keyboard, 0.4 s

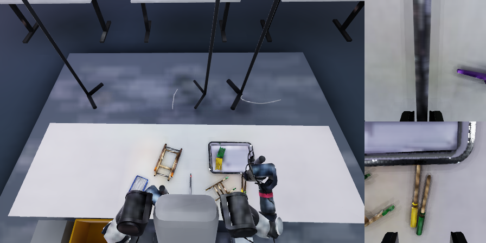R 427 1236 333, 5 99 10, 100 -4 -5, 45. L -140 1355 195, 8 100 -1, 5 1 100, 10. Camera 1400, -1 85 53, 100 1 0

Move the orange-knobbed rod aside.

L> a1 f9 x10
